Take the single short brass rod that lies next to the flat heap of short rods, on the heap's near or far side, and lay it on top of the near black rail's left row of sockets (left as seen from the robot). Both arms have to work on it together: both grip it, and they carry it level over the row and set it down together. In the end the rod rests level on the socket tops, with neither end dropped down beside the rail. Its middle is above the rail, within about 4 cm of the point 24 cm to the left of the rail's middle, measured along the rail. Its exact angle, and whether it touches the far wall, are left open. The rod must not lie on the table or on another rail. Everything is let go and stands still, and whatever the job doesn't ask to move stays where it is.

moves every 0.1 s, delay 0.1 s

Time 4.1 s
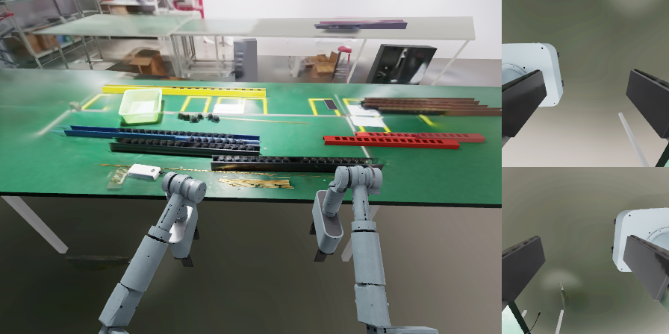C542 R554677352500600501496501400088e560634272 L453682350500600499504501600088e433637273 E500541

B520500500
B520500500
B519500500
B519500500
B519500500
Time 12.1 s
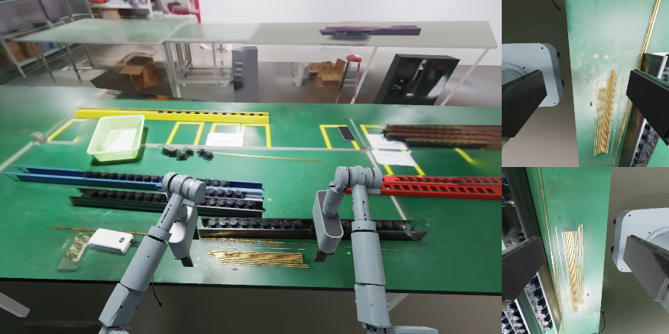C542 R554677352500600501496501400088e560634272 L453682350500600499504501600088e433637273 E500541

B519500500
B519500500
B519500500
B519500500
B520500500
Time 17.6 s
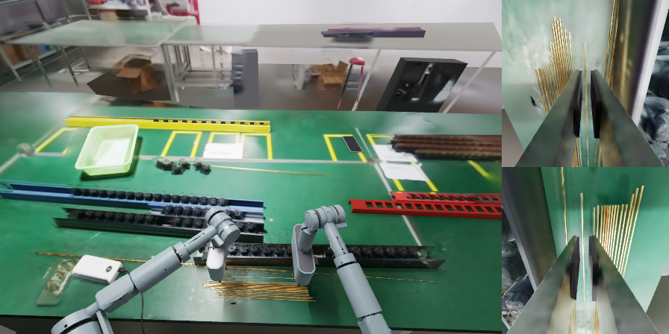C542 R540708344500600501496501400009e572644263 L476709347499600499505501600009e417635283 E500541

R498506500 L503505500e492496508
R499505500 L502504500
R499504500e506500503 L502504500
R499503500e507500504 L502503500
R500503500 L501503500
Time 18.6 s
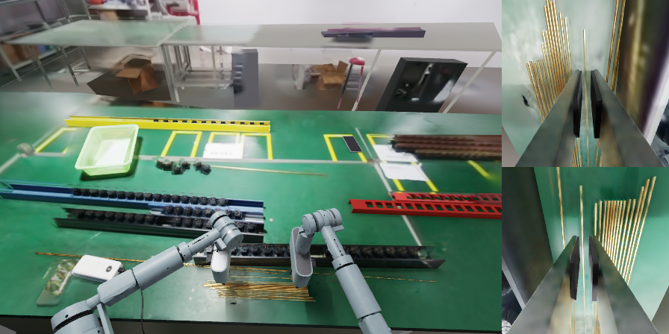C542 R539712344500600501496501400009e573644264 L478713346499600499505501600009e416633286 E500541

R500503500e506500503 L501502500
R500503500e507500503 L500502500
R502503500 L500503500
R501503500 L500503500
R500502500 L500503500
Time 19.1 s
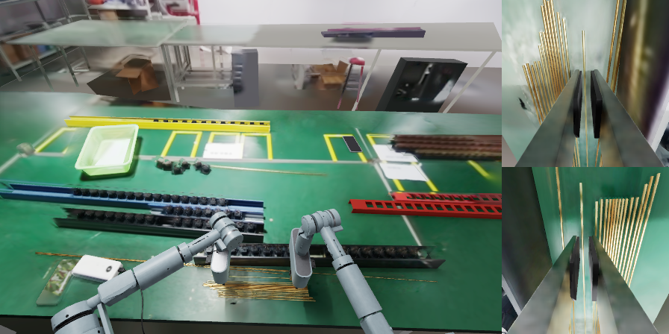C542 R539714344500600501496501400009e575644264 L478714347499600499505501600009e416633286 E500541

R500502500 L500503500
R500503500 L500502500
hold
hold
hold
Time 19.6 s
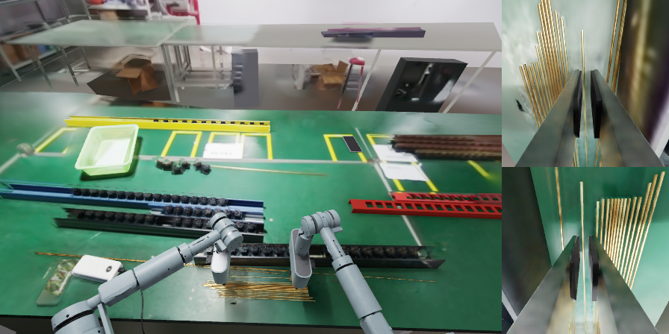C542 R539715344500600501496501400009e575644264 L478715347499600500505500600009e416633286 E500541

hold
L500501499
R500501501 L500501498
R500502502 L500502497
L500501498
R500501500 L500502499
R500502500 L500503500
R500503500 L500503500
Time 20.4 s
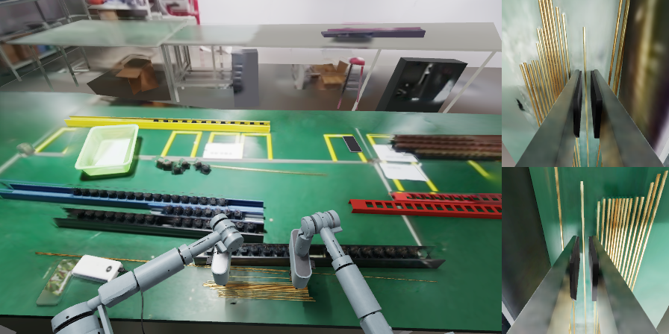C542 R539716344500600501496501400009e575644264 L478716346499600500505500600009e416633286 E500541

R500503500 L500503500
R500502500
Re505500503
Re505500504
hold
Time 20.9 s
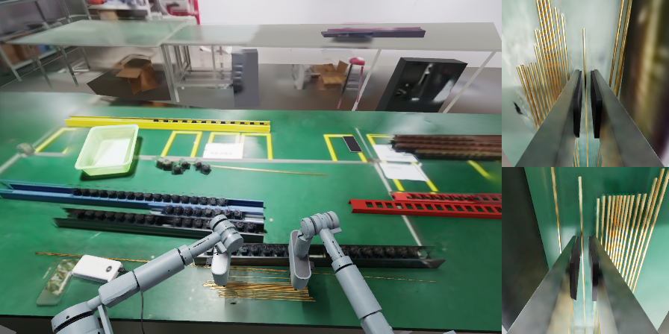C542 R538717344500600501496501400009e576644265 L478717346499600500505500600009e416633286 E500541

hold
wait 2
R500501501 L500500499
L500501499
R500502501 L500502499
R500503500 L500502500
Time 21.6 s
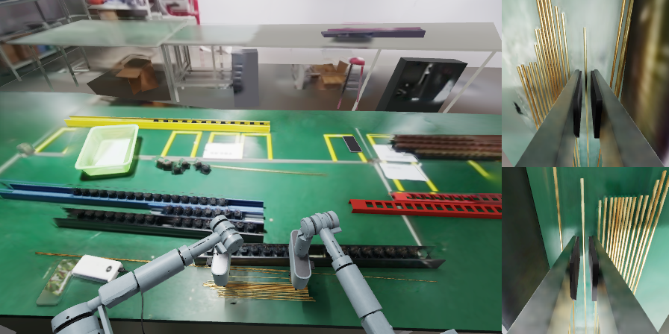C542 R539717344500600501496501400009e576644265 L478717346499600500505500600009e416634286 E500541

R500503500 L500503500
R500503500 L500503500
R500502500 L500502499
R500500500 L500500500
hold
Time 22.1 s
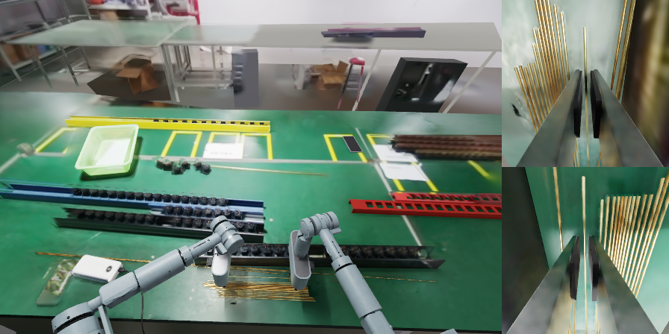C542 R539718344500600501496501400009e576644265 L478718346499600500505500600008e416634286 E500541

L500500499
L499499499
hold
R500501500
R500502500 L500501500
hold
hold
hold
hold
L500501500
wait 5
R500500500500500500491 L500501500500500500492
R500500500500500500491 L500501500500500500492
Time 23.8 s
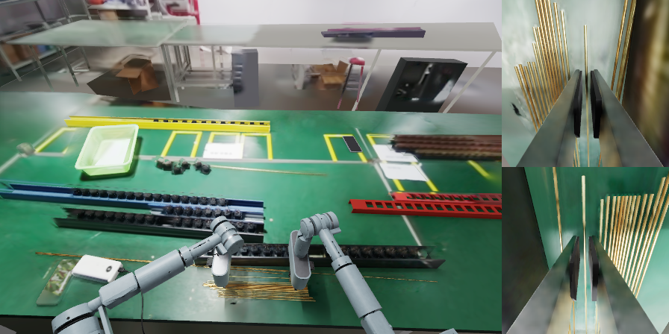C542 R538718344500600501496501400005e576644265 L478718346499600500505500600005e416634285 E500541

hold
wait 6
R500495500 L500495500
R500489500 L500489500
R499480501 L499481501
R499473502 L499473501
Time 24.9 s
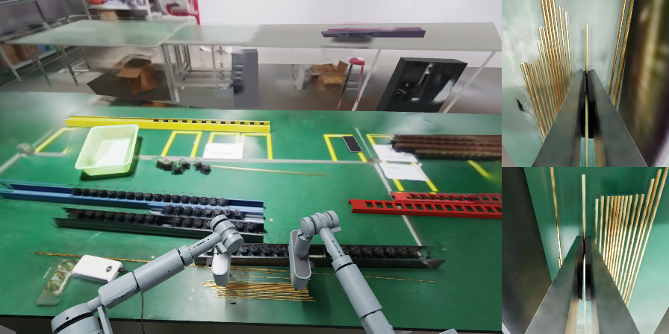C542 R538715343500600500496500400001e576643266 L478715346499600500504500600002e416633286 E500541

R491470509 L492471507
R484470515 L485470514
R483471520 L484471520
R484473523 L484474524
R490477525 L491478525
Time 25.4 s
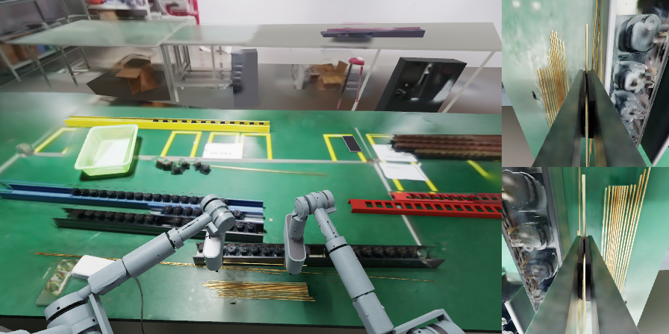C542 R532700350500600500496500400001e572638273 L473700352499600500504500600002e412630290 E500541

R497481526 L498482525
R500487520 L500487520
R501491513 L501490514e498485515
R500495507 L501495507e496490510
R500499502 L498499503
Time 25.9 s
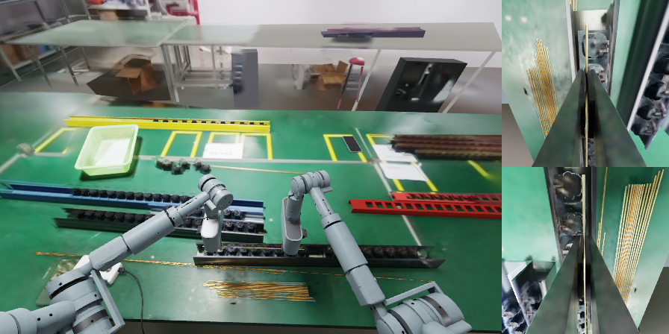C542 R531693359500600500496500400001e569631283 L471693362500600500504500600002e412623298 E500541

hold
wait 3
R500503502 L501503501
R500506504500498500500 L500506502500499500500
R500507504 L500506502
R501506505 L500506503500499500500
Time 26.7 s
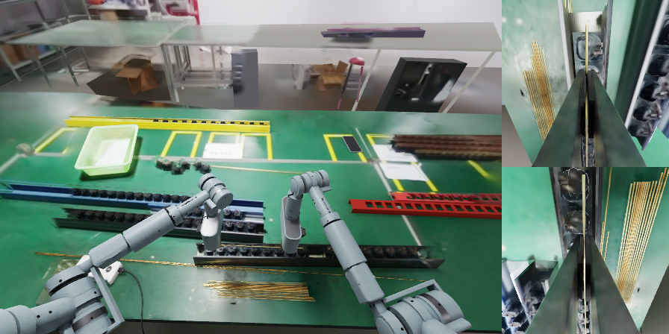C542 R531694361500600500497500400001e569631284 L471694363499600500503500600002e412622299 E500541

R500505503 L500506502
R500505502 L500505501e497496504
R500505501 L500505501e496496504
R500505501 L500504501
R500504501 L500504501
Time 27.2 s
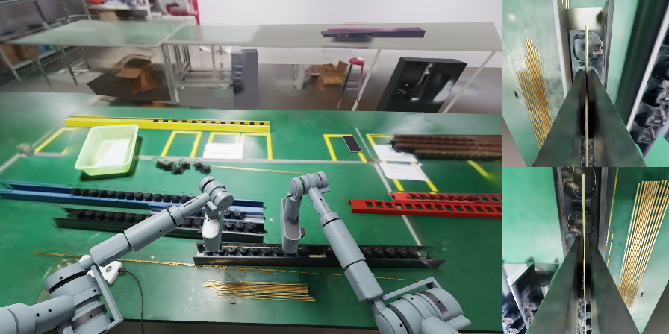C542 R531697362500600500498500400001e569630284 L471697364499600500502500600002e412621300 E500541

R500504501 L500504500
R501503501 L500503500
R501503500 L500503500
R500503500 L500503500
R500503500 L500503500
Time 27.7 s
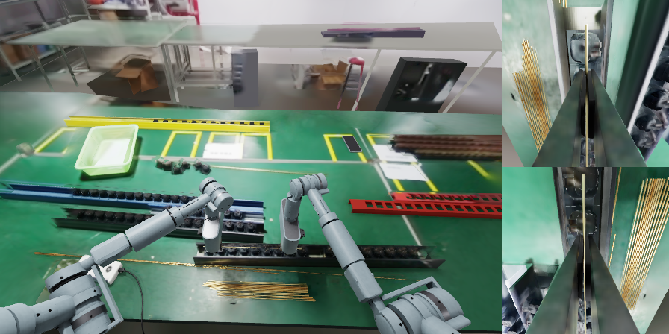C542 R531699363500600500498500400001e569630285 L471698364500600500502500600002e412621300 E500541

R501503500 L500503500
R501503500 L500503499
R500503500 L500503500
R500503500 L500503500
R500503500 L500503500
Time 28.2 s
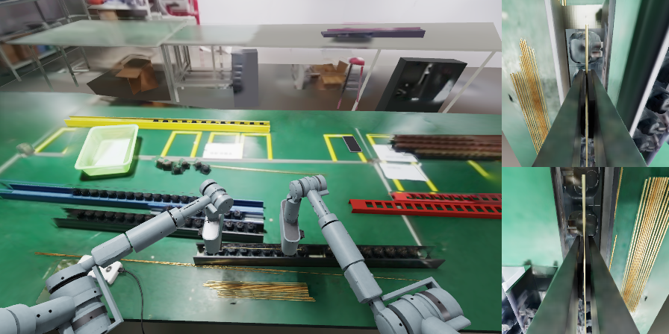C542 R531700363500600500498500400001e569630284 L471700364500600500502500600002e412621299 E500541

R500503500 L501503500
R501502500 L500503500
R500502500 L500502500
hold
hold
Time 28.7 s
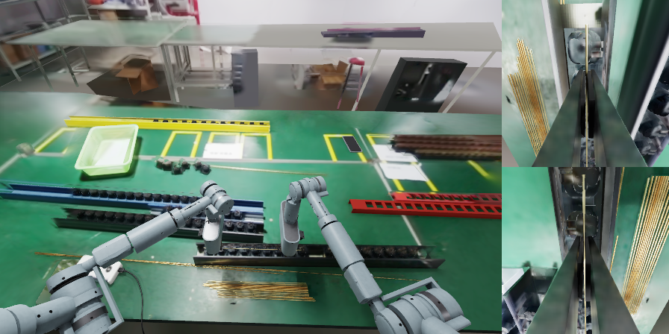C542 R531701363500600500498500400001e569630284 L471701364499600500502500600002e413621299 E500541

hold
hold
R500500500500499500515 L500500500500500500515
R500500500500499500515 L500500500500500500515
R500499500500500500505 L500499500500499500506
R501498500 L500498500
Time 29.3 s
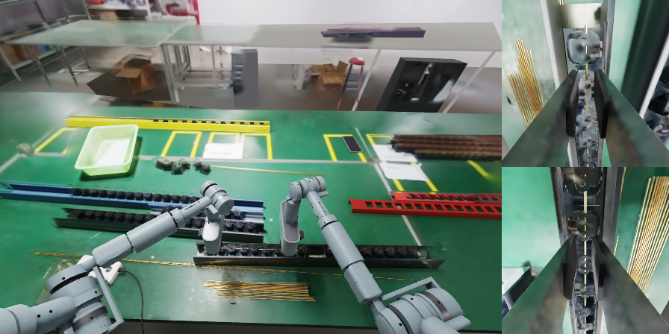C542 R531702363500600501498501400016e569630284 L471701364499600500504500600016e413621299 E500541

R500492500 L500492500
R500486500 L500486500
R500477498 L500476498
R501469495 L500469495
R502465491 L500465493
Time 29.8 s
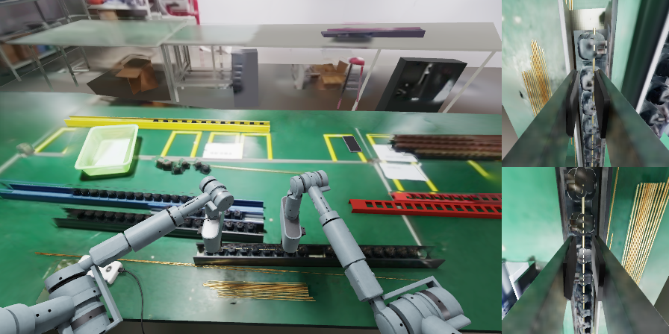C542 R531694362500600500499500400016e569630285 L471694362499600499504501600016e412621300 E500541

R504464488 L498463489
R504467487 L498466488
R503471487 L498470488
R502480490 L499479490
R502486493 L499486493
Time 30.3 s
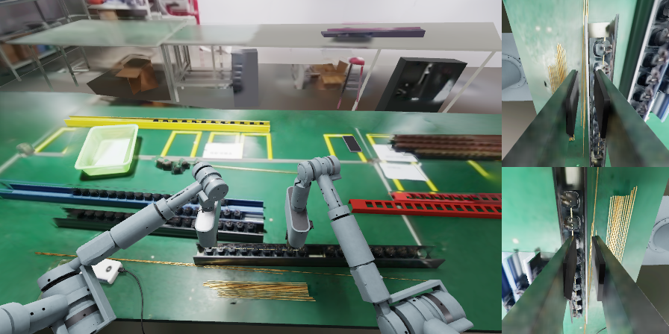C542 R533677356500600501499501400016e570631284 L470677356499600500504500600016e408621300 E500541

R501493496 L499493497
hold
hold
hold
hold
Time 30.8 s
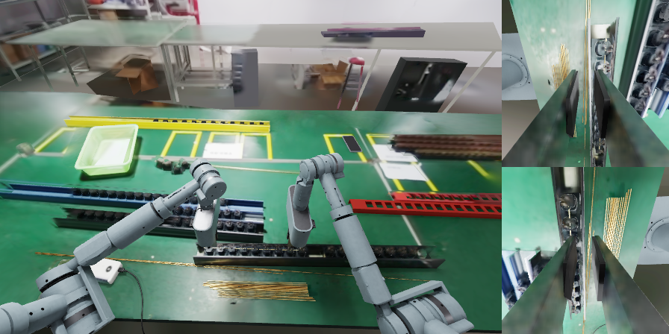C542 R533674354500600501498501400016e570631284 L470674355499600500504500600016e408621300 E500541

hold
hold
hold
hold
hold
